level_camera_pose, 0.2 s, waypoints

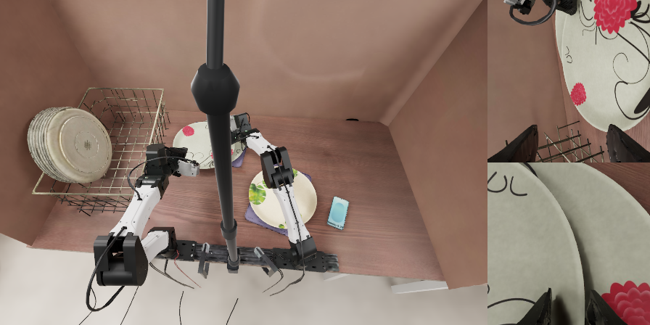R -49 932 771, -43 69 58, 86 12 50, 21. L -221 770 532, 27 51 82, -17 86 -48, 47. Camera 964, 2 84 54, 100 -2 0
R488733443457569558586512550021 L445692383527551582483586452047

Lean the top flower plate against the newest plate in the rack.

R486733441455571555584514552042 L449711382529555578484583447042
